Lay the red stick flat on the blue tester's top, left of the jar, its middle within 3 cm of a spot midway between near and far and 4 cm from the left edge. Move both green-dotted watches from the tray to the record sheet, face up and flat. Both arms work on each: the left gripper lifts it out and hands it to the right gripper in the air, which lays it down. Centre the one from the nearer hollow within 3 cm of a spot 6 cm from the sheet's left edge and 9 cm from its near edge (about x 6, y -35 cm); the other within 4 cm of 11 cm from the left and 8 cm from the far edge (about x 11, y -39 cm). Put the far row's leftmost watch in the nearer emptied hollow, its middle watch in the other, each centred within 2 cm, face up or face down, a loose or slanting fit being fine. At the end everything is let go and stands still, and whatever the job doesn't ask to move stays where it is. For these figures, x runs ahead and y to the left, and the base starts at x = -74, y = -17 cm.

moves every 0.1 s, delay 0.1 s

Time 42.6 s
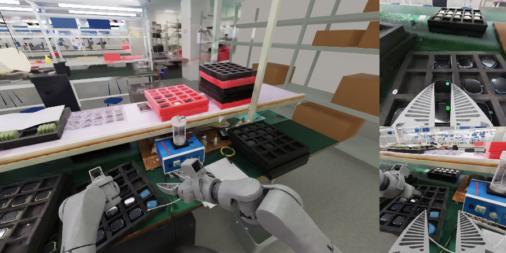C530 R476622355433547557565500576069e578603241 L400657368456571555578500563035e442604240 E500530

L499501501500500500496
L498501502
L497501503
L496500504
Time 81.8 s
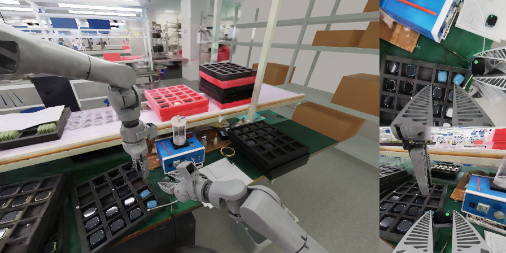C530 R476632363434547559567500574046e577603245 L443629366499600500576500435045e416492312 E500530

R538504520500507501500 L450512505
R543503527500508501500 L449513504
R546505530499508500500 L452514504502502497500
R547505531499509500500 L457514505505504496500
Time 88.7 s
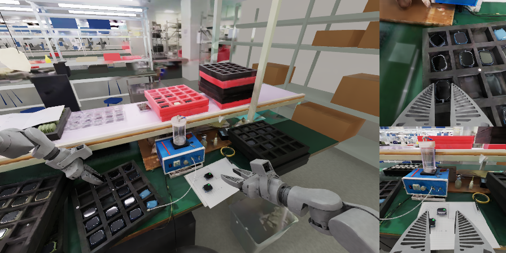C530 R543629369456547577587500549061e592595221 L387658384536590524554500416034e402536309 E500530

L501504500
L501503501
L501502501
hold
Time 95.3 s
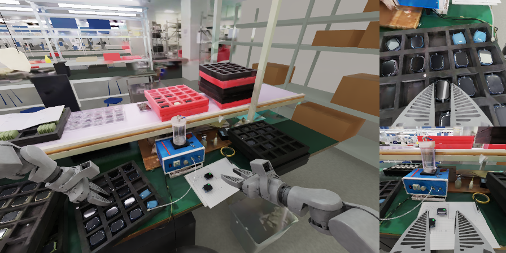C530 R543629368456547577587500549061e592595221 L409657357536590524554500416035e381514280 E500530

hold
hold
L500500500500499500514
L500500500500499500505
hold
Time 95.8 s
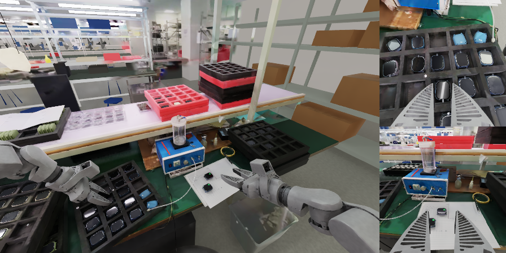C530 R543629368456547577587500549061e592595221 L409656357536590524555500416042e381514280 E500530

hold
hold
hold
hold
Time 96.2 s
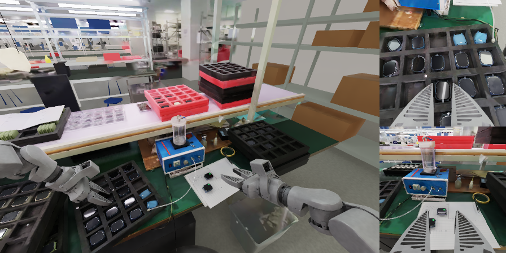C530 R543629368456547577587500549061e592595221 L409656357536590524555500416040e381514279 E500530

L500493499
L500484500
L500481505
L500483509502498499500
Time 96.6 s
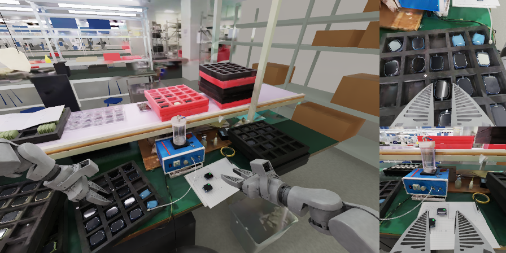C530 R543629368456547577587500549061e592595221 L409652357536590524555500417040e380514276 E500530

L500490512503496499500
L500495516504494499500
L499496525505492498500
L499498528506490498500
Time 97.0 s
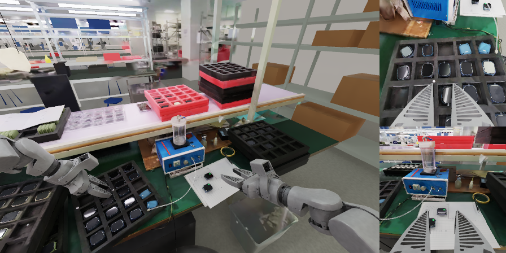C530 R543629368456547577587500549061e592595221 L410649364536588532563503422040e379514275 E500530

L498499532507488499500
L500499534507487498500
L501500531506489498500
L500501527506491498500
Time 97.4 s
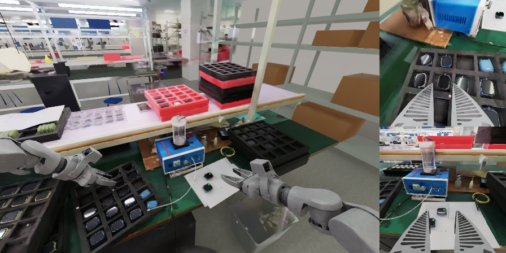C530 R543629368456547577587500549061e592595221 L409647379531583547576508436040e381514279 E500530

L493503526504494499500
L488506527503496499500
L484509525
L483512520500500500500
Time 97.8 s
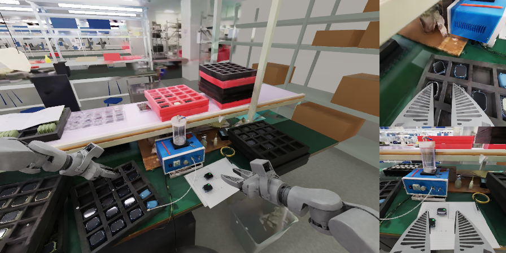C530 R543629368456547577587500549061e592595221 L405648390529579554581510442040e384516287 E500530

L488511514498501499500
L492510510
L495511507498501498500
L498511504498500497500
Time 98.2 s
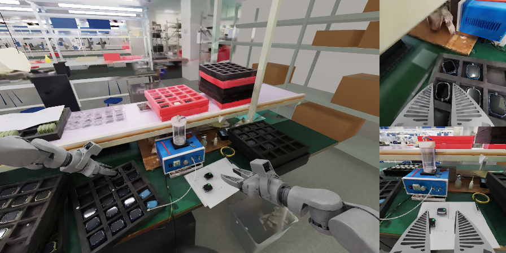C530 R543629368456547577587500549061e592595221 L401651395530580552581507442040e388519294 E500530

L499508501
L501504500e505502507
L502500501e503500505
L503496505
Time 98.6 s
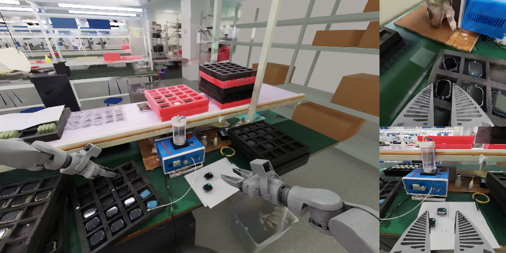C530 R543629368456547577587500549061e592595221 L400654395531581550581505442040e390521297 E500530

L502496504
L501497503
hold
hold
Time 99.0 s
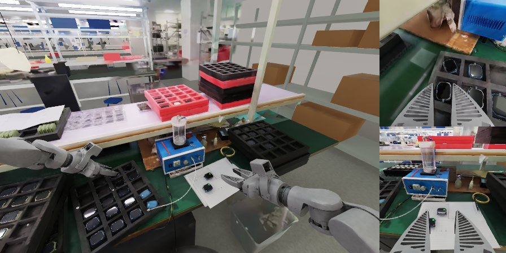C530 R543629368456547577587500549061e592595221 L400653396531580551581505442040e391521298 E500530

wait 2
L501504500499500498500
L501508500498500497500
L501510499498500498500
L501510498498500498500
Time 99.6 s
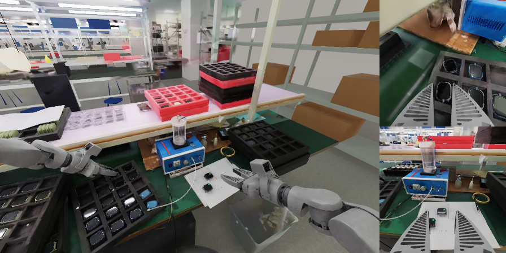C530 R543629368456547577587500549061e592595221 L400655396533580550581502442040e392522299 E500530

L501508500
L500507500
L501506499
L500505500
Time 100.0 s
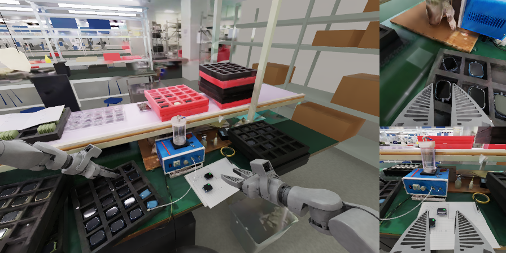C530 R543629368456547577587500549061e592595221 L400657396535580549581501441039e393525301 E500530

L500504499
L500504499
L500503499
L500503499
L500503499
L500503499
L500503499
L500503499
L500503499
L500503499
L500503499
L500503499
L500503499
L500503499
L500503499
L500503499499500500495
L500502499499500500495
